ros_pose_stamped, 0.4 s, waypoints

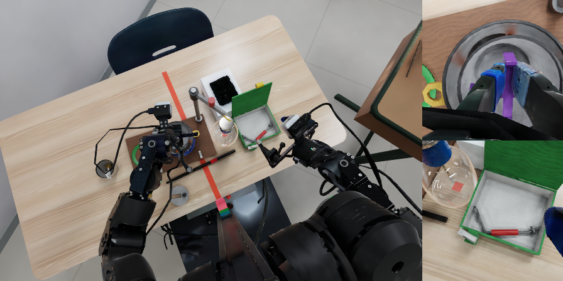R 206 -216 190, 75 24 -62, 31 -95 0, 92. L 341 42 116, 36 -20 -91, -32 -94 8, 8. Camera 144 1 770, 18 -8 -98, -41 -91 0
right_pose: {position: {x: 0.2064, y: -0.2157, z: 0.1897}, orientation: {x: -0.888, y: -0.141, z: -0.432, w: 0.068}}
right_gripper: {position: 0.0920}
left_pose: {position: {x: 0.3409, y: 0.0423, z: 0.1161}, orientation: {x: 0.966, y: -0.151, z: 0.198, w: 0.072}}
left_gripper: {position: 0.0075}

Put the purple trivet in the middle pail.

right_gripper: {position: 0.0930}
left_pose: {position: {x: 0.3429, y: 0.0385, z: 0.1025}, orientation: {x: 0.971, y: -0.150, z: 0.171, w: 0.070}}
left_gripper: {position: 0.0000}
